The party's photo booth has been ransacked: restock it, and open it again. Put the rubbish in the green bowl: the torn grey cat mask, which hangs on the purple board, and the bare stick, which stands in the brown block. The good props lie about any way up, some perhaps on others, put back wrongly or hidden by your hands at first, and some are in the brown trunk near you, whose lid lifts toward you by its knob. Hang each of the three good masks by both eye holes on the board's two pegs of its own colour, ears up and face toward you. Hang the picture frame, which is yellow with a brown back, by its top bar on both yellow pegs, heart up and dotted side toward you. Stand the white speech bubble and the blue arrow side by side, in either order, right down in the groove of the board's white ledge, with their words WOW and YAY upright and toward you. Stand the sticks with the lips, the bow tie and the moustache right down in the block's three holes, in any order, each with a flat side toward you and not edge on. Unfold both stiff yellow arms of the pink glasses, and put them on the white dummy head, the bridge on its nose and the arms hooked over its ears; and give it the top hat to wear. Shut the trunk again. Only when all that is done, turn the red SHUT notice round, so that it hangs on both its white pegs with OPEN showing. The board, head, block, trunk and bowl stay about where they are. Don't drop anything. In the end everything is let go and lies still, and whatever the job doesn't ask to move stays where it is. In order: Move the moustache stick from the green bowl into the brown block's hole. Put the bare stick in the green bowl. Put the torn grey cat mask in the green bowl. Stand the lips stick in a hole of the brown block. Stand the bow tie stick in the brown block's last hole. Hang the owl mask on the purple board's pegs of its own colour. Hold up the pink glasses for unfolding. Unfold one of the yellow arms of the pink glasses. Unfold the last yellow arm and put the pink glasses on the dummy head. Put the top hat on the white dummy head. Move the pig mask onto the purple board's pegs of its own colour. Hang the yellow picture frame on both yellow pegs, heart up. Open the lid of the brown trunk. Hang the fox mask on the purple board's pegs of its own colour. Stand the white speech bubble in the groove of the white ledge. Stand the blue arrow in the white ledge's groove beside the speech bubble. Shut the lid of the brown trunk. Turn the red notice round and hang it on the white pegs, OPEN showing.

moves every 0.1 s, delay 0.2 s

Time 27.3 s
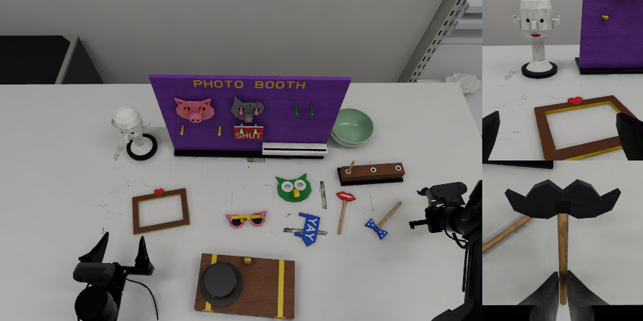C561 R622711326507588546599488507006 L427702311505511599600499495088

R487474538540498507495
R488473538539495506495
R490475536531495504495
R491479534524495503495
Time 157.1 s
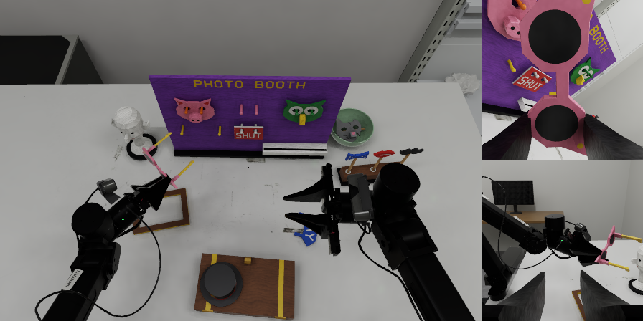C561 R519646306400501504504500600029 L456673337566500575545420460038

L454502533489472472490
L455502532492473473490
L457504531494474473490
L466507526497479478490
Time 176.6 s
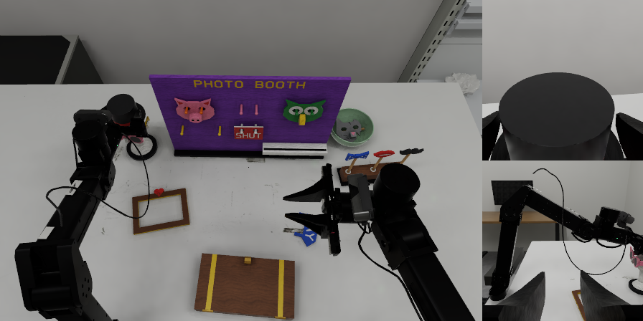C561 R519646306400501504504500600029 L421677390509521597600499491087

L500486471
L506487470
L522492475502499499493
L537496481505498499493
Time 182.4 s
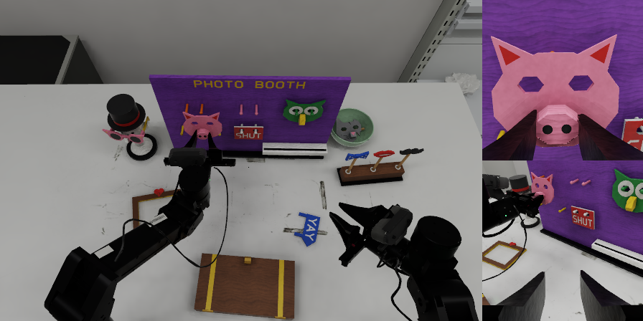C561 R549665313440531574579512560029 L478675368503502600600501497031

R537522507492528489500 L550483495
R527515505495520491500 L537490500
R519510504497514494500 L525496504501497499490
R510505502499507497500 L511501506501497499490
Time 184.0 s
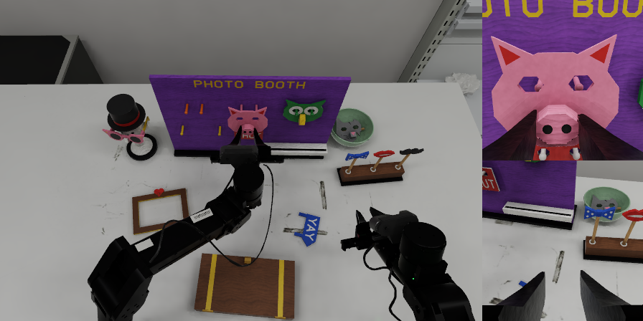C561 R567677316485551585598500518029 L504669367503500600600499497031

hold
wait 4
L500502501502499500490
L500504502504499500490
L501510504508500500490
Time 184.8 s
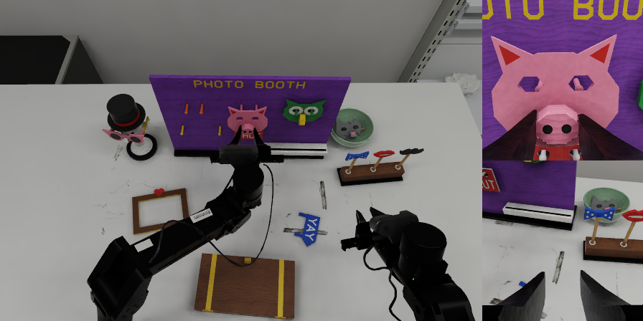C561 R567677316485550585598500518029 L504669367503499600600499497031

L503517506510500501490
L503516506509500502490
L503509504508501501490
L502504504504501500490
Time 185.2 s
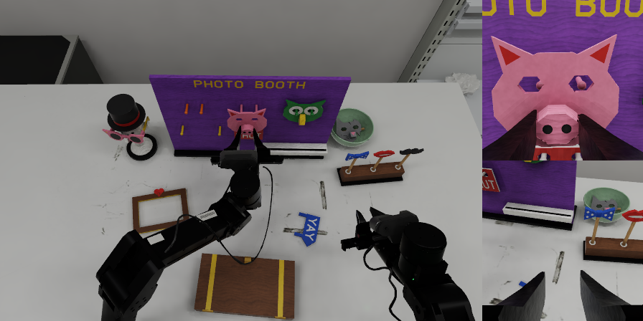C561 R567677316485550585598500518029 L504671368501491600600498498031

L502504505
L503505508
L503507511
L503508514
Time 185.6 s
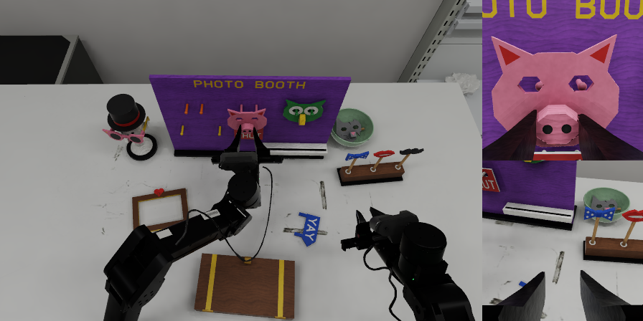C561 R567677316485550585598500518029 L504671370501483599600498498031

L503508514
L503508512
L503508509
L500509511
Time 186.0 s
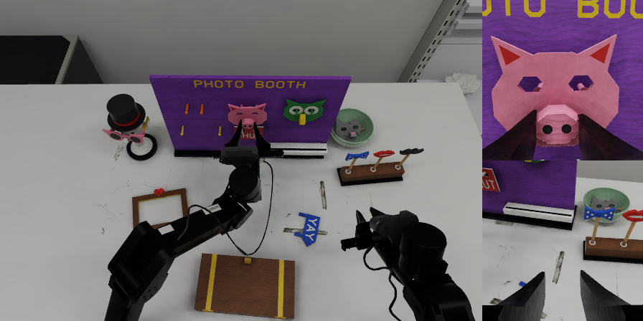C561 R567677316485550585598500518029 L504671373501483599600497499031

L499510514
L499510516499501503490
L499511515498501503490
L499513513498502504490
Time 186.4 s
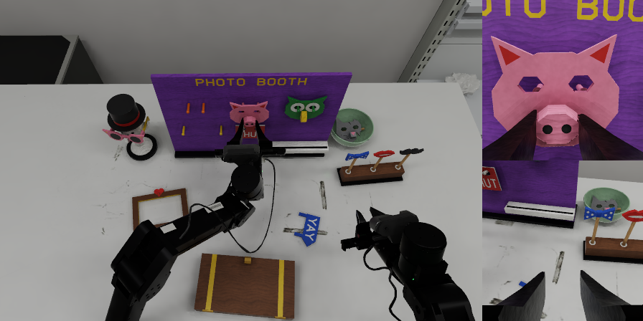C561 R567677316485550585598500518029 L505671375500482598600496499031

L499514512498502504490
L499514511498502504490
L499514510497502504490
L499514510497502504490
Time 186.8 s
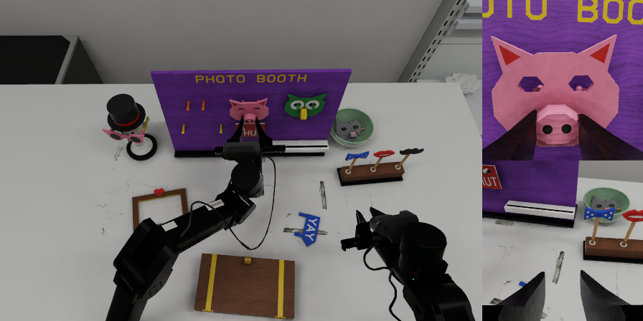C561 R567677316485550585598500518029 L505670376500481598600495499031

L499514510497502504490
L499514510497502504490
L499514509497502504490
L499514509497502504490
L499514509497502504490
L499514509497502504490
L499515509497502504490
L499514509497502504490
L499514509497502504490
L499514509497501504490
L499514509497502504490
L499514508497502504490
L499515505497502504490
L498515503497502505490
L498514501497502505490
L498514500497501505490
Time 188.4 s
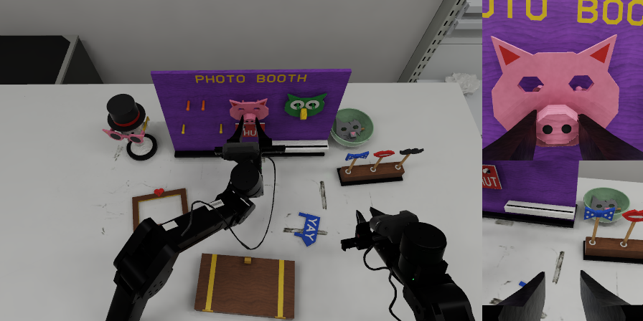C561 R567677316485550585598500518029 L505670376501480598600495498031

L499513499497501504490
L498512499497501504490
L499511498497502504490
L500509497498502504490
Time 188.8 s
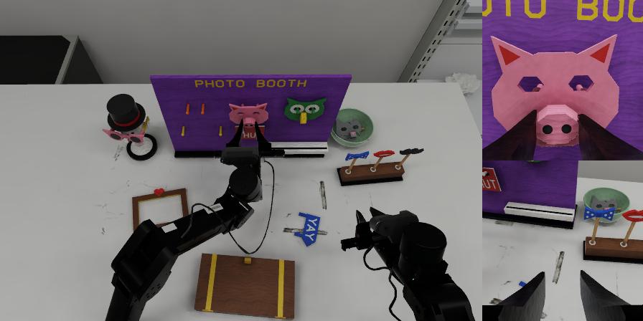C561 R567677316485550585598500518029 L505671373501481598600496498031

L500506497498501502490
L502500495
L502500493
L502502494
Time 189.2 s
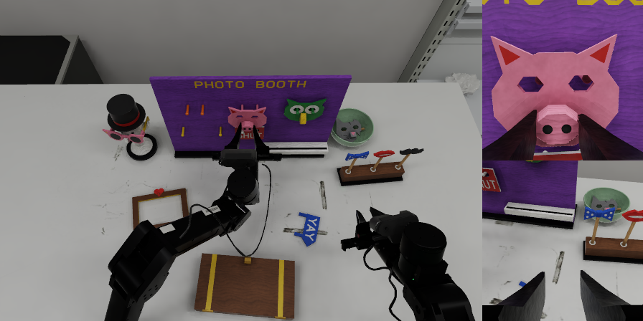C561 R567677316485550585598500518029 L504674373503483599600499497031

L501502496
L501500496
L501500497
L502501498
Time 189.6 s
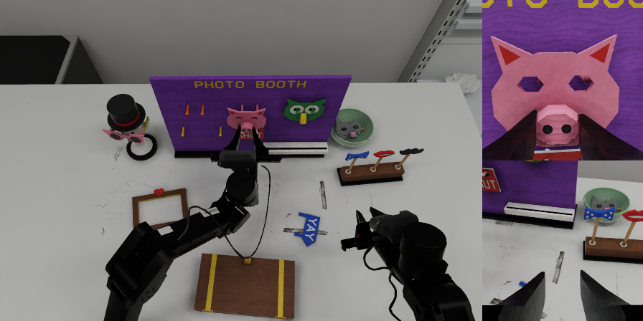C561 R567677316485550585598500518029 L503674371503484599600500497031

L502502499
L502502499
L501502499
L501502499
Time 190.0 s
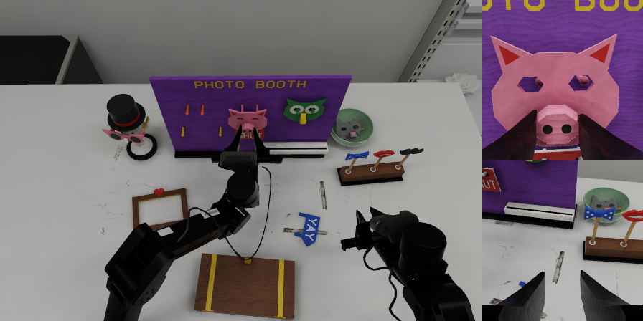C561 R567677316485550585598500518029 L504673371503484599600499496031

L501502499
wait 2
L502501501
L503501501499498500490
L504501502
L504505503498498501490
L504506502
L502506501
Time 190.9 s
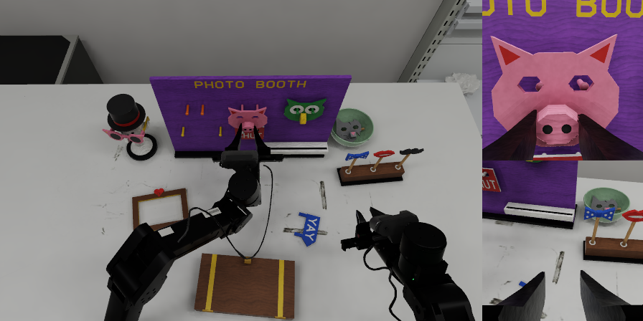C561 R567677316485550585598500518029 L504672371501483599600498498031

L501505501
L501505501
L501505501
L501505501
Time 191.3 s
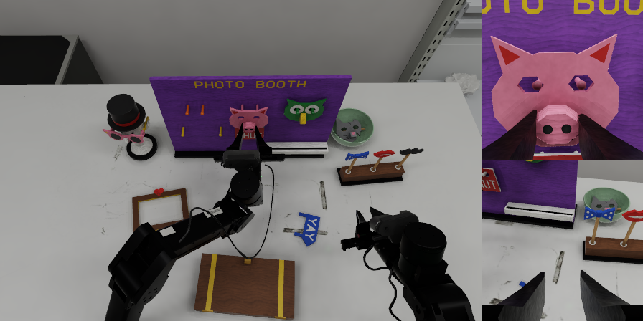C561 R567677316485550585598500518029 L505672371501484599600498499031

L501504501
L501502501
hold
hold
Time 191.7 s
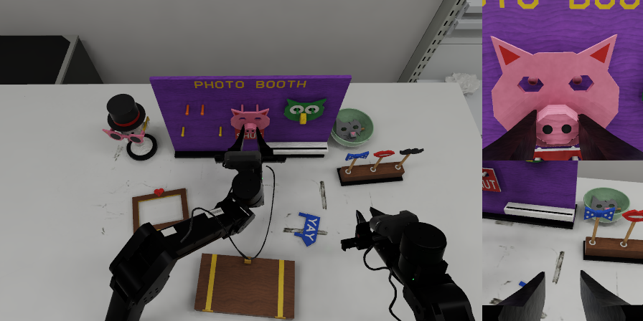C561 R567677316485550585598500518029 L506673371501485599600499498031

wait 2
L500500501500499501490
L499500503
L499500504500498501490
L499499507
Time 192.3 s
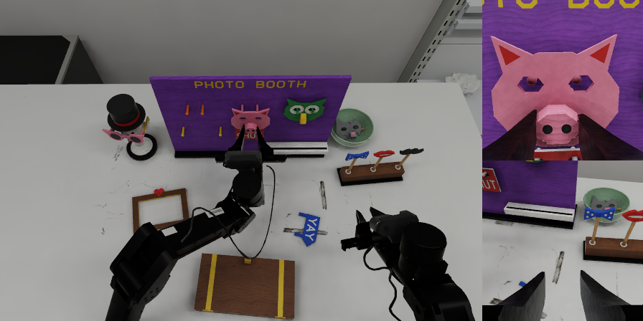C561 R567677316485550585598500518029 L506673371501485599600500499031

L498499509501498501490
L498500511
L498501510
L499500509
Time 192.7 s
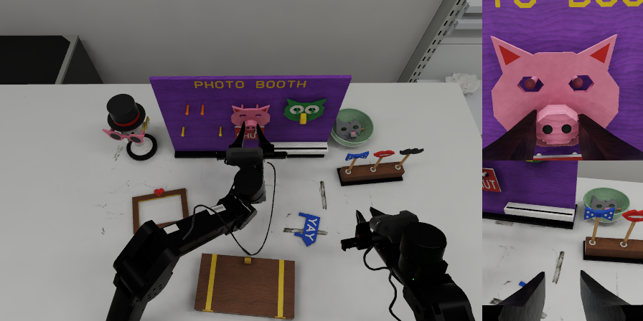C561 R567677316485550585598500518029 L506673373500484599600500501031

L500500508
L501501508
L501502507
L500502505
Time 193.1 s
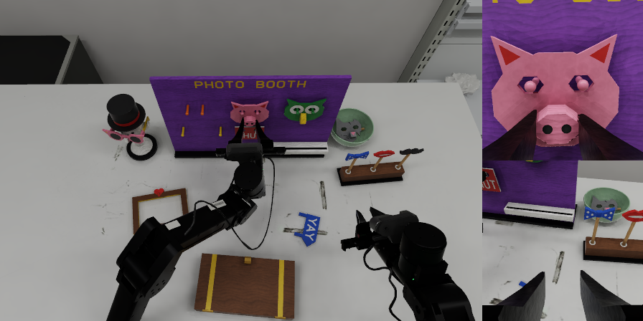C561 R567677316485550585598500518029 L505673377498484599600501502031

L500502503
L500500502
hold
hold
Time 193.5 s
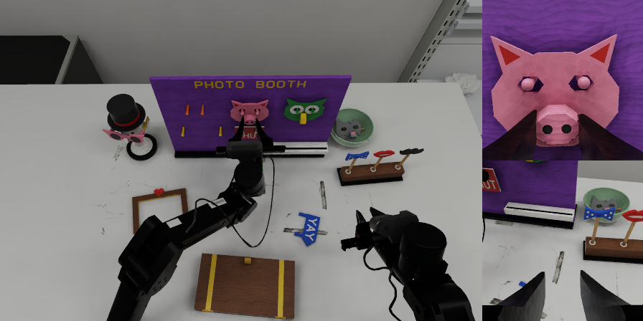C561 R567677316485550585598500518029 L505674378499484599600501502031

hold
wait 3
L500500500500500499514
L500500500500500499513
L500501500500500500511
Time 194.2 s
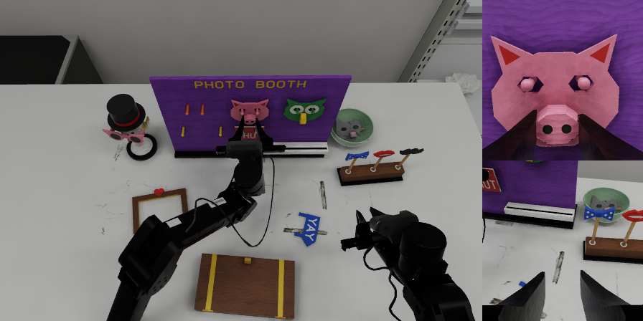C561 R567677316485550585598500518029 L505674379499484599600501501031

hold
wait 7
L500500496
L500501492
L499502482499499502500
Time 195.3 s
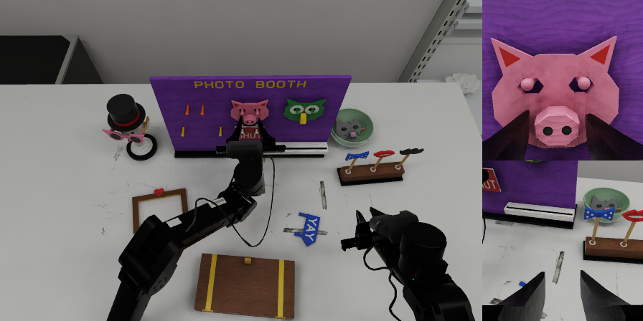C561 R567677316485550585598500518029 L505675378499484599600501501042

L498500474499499503500
L494502470497499513500
L488506471495499523500
L481511474492499537500
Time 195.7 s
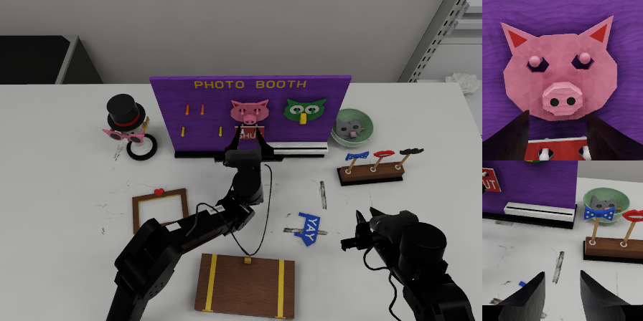C561 R567677316485550585598500518029 L504678372499487599600507501042

L475515478489500547500
L474518479487502553494
L474520480486504555494
L474521480486507555500
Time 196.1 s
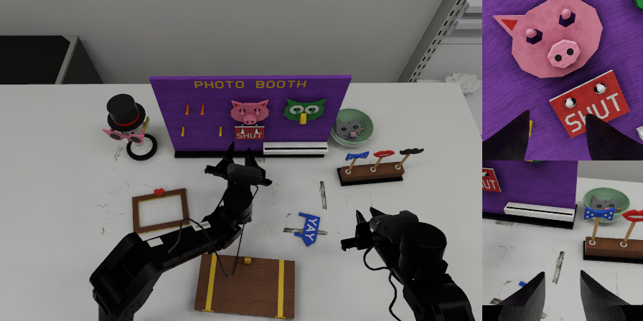C561 R567677316485550585598500518029 L498684362504500600585552497041

L474521479485509555500
L473521479485511554500
L473521478484513553500
L472522478483516552500
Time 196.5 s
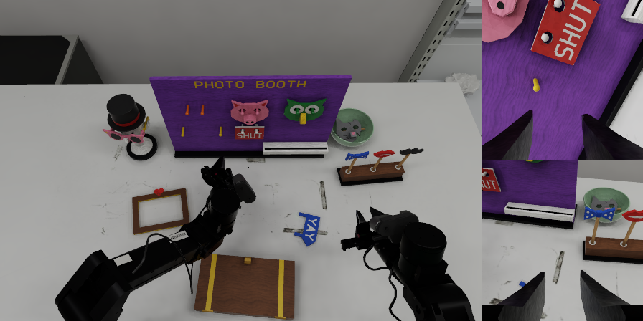C561 R567677316485550585598500518029 L487693354505523597531592477037

L472522478482519551500
L472524477481522550500
L472524476480524549500
L472524476478527547500
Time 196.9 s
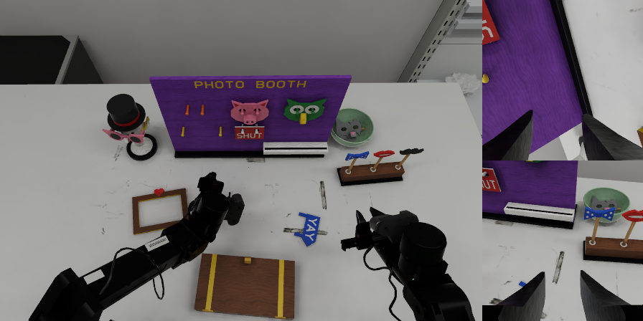C561 R567677316485550585598500518029 L477701346502547588464583457037

L471524475477529545500
L473522476477528539500
L475520478478527535500
L482513484484521525500
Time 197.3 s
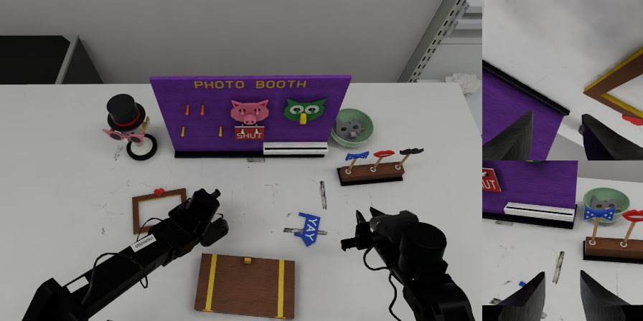C561 R567677316485550585598500518029 L466711338495569572415535461037

L487510487488516517500
L494505493494509508500
L498501496497504503500
L499499498
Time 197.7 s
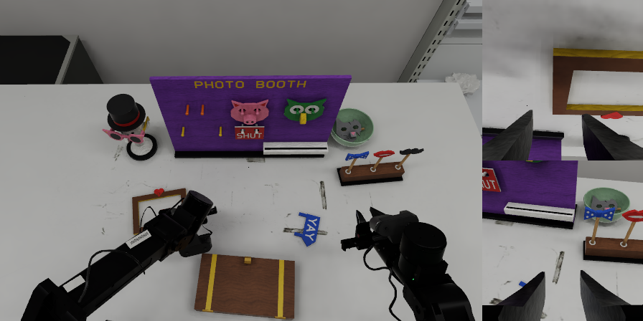C561 R567677316485550585598500518029 L460716333489579560402504478037

L499499498
L499499499
L499498499
L499498499
hold
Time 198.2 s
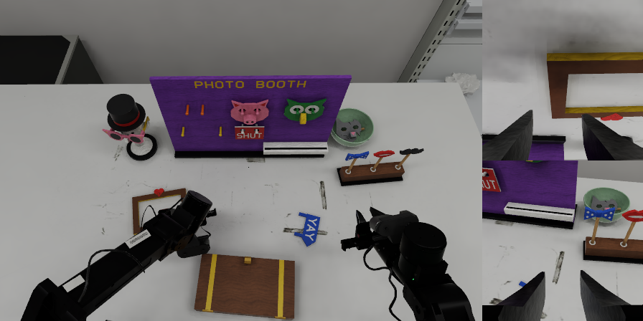C561 R567677316485550585598500518029 L460716333489580558402501482037

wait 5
L500502502
L500505504
L499509508501500500500
L499514511
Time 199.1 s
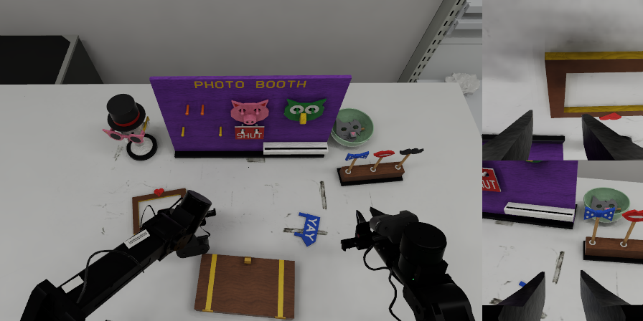C561 R567677316485550585598500518029 L459716333489581558402501481037

L499510508
L500509507501500500500
L500509507
L499511508
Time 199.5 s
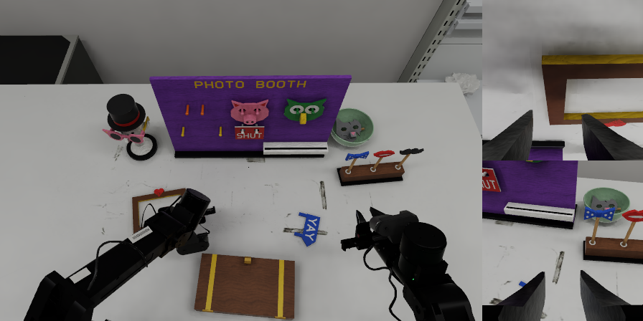C561 R567677316485550585598500518029 L459719335489580559402500481037

L499508506
L500507505
L500508505
L500509505
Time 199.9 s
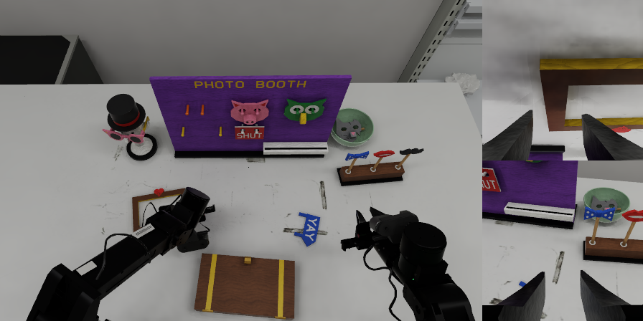C561 R567677316485550585598500518029 L458722338489580559402501481037

L500508504
L500506504
L500504502
L500503501
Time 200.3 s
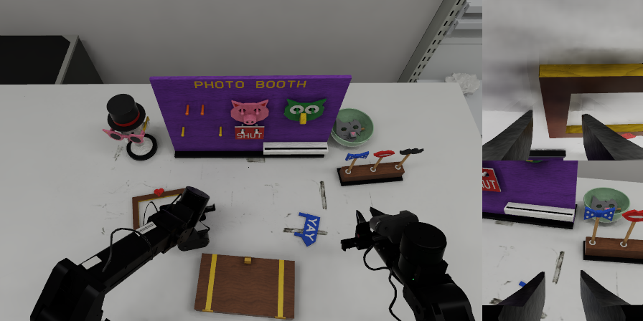C561 R567677316485550585598500518029 L458724339489580559402501481037

L501503501501500500463
L501503501501500500463
L501502500500500500477
L501502500500500500486
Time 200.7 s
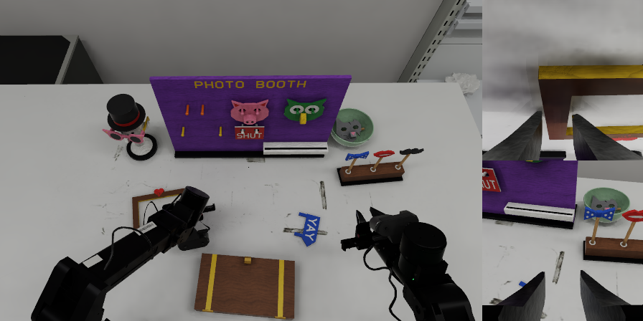C561 R567677316485550585598500518029 L458725339489580560402501481023

L500502500500500500486
L500501500500500500486
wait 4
R496500499500500505500 L500498500
R492501497500500509500 L500494499
R482502493498499520507 L500486499
R474503490496498529507 L500478499
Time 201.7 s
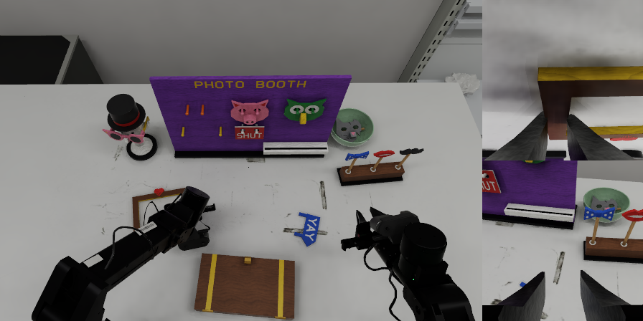C561 R566676316484550585599503517029 L458725340489579560402501481015

R467504488494497537500 L505468497502499493490
R463504486491497540500 L508463495502497488490
R462503485488496541500 L516460491502496478490
R462502485486496541500 L522459488503495471490
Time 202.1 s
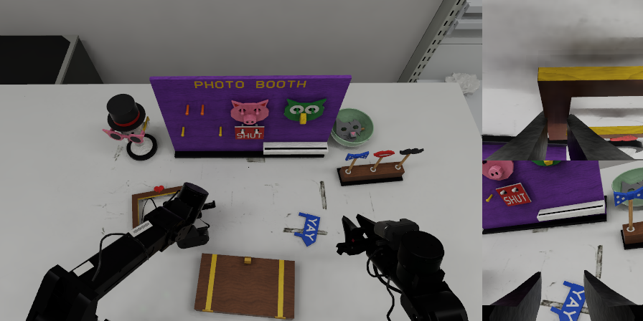C561 R557678312465545582591538518035 L460718339493580560402505482015

R463502485483494539500 L526458486502495465490
R463501485481493538500 L529456486500495462490
R463500485478492536500 L531455485498497460490
R463500484476491534500 L532452485497497459490
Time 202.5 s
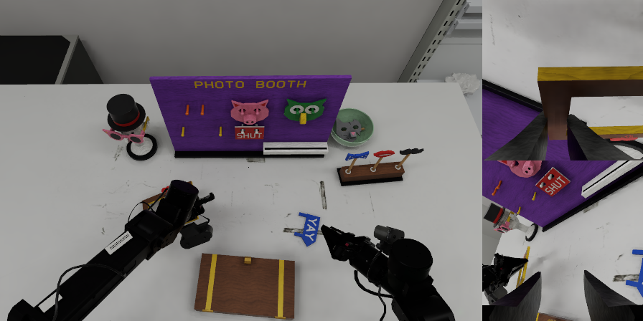C561 R544680307441536572561579511035 L468704335518576562411539477015

R464501484473490532500 L533450485496500459490
R465502484471489530500 L533449485494501460490
R465501484470488527500 L534447483491504460490
R464500485470488525500 L534445483490507461490
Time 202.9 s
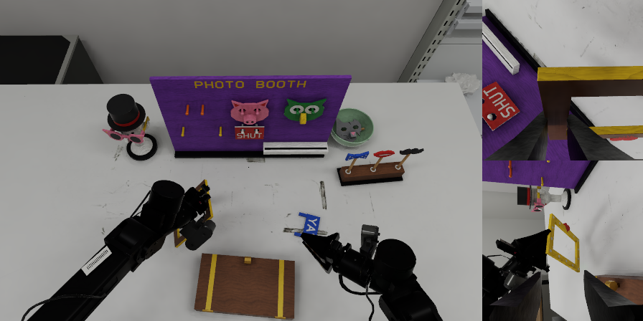C561 R530681301420527554524596487035 L479689330551563559440575472015

R467500489476490519500 L535442481488510462490
R469500493481491514500 L536440480487513463490
R478499498489495508500 L533443481487514468490
R485500500494497505500 L531448481487515472490
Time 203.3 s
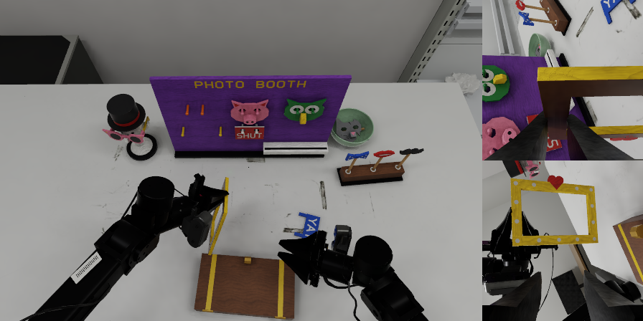C561 R517682297408518534502590456035 L492672324579540546476590463015

R493500501 L522461485490512480490
R497501501 L515470489493509486490
L507481494497504493490
L503488496499502496490
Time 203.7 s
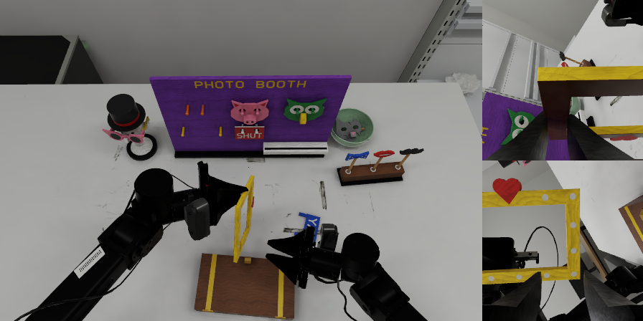C561 R512682296405515529498586449035 L502657319594519527496588452015

L500492498
L499493498
L499494498
L499494499
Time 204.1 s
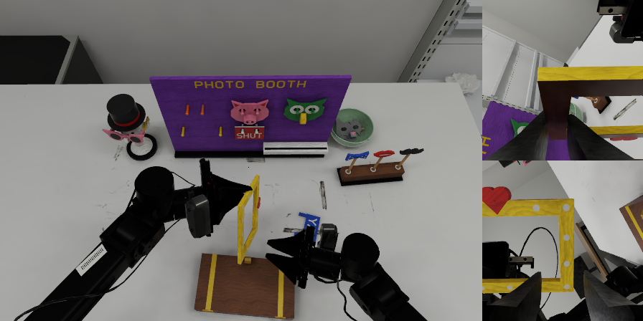C561 R512682296405515529498586449035 L504655318596516524498587450015

L499494499
L499495499
L499496499
hold
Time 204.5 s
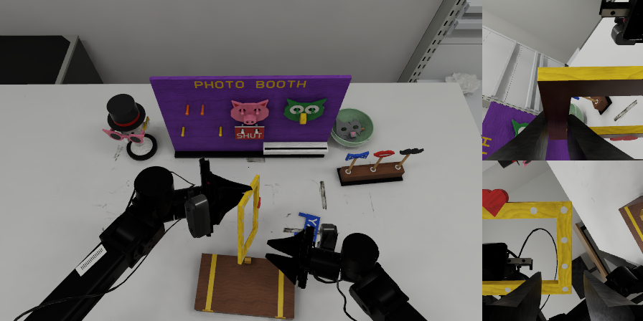C561 R512682296406515529498586449035 L504654318596515524499587450015

hold
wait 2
R497500501501501499500
R494500502
R489501505
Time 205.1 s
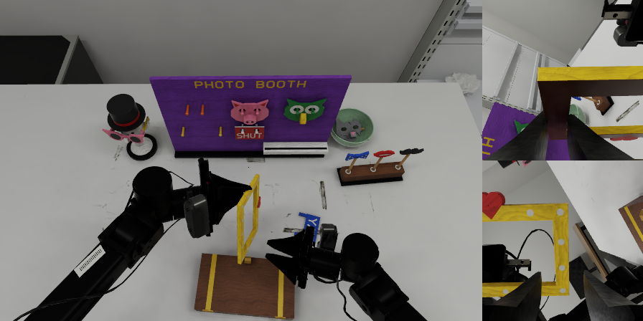C561 R512682296406515529498586449035 L504653317596514524499587451015

R485499507501501500500
R489496505
R491495505
R491495505501501501500
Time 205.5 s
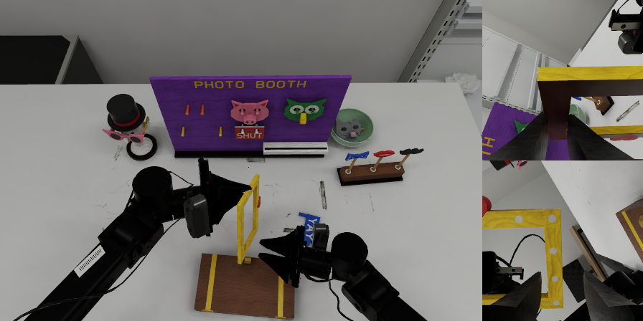C561 R508685297406517530500586449035 L504653317596514524499587451015

R490496505
R492496504
R493495504
R493496504
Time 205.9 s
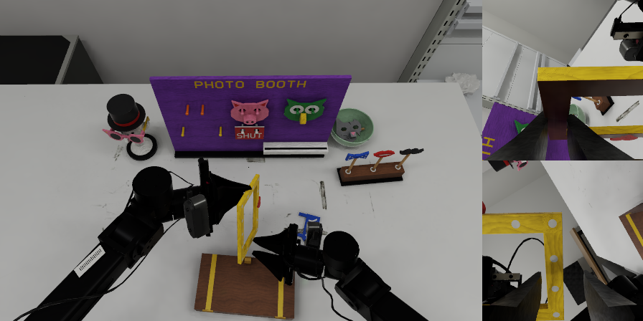C561 R505685299406518530500586449035 L504653317596514524499587451015

R493496503
R494496503
R495495503
R497495502501501501464
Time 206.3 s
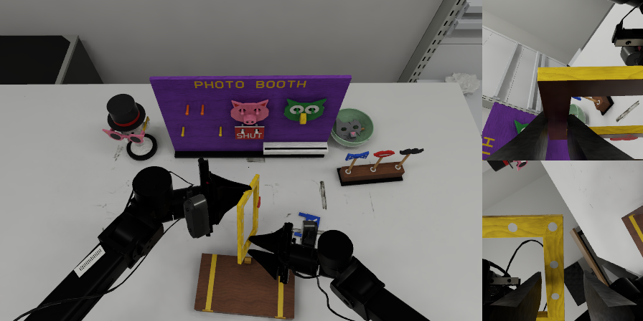C561 R502685300406518531500586450035 L504653317596515524499587451015

R499495501501501501464
R500497501500500500478
R500500500499500500485
R500500500499500500485
